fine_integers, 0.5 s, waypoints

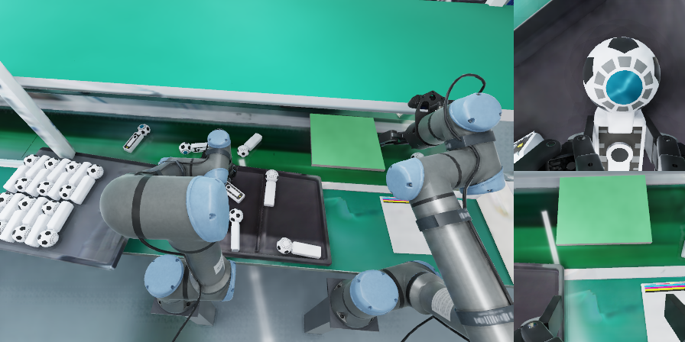R 382 -363 418, 48 1 -88, -1 -100 -1, 87. L 414 191 45, 0 0 -100, 82 -57 0, 43. Camera -181 36 1039, 57 2 -82, 7 -100 2
38234,-36340,41798,-30326,183,-7821,8712,41372,19129,4484,27794,14624,-32,4257

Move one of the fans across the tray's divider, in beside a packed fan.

38235,-36340,41799,-30325,183,-7822,8715,40616,17776,9055,28471,14108,306,206
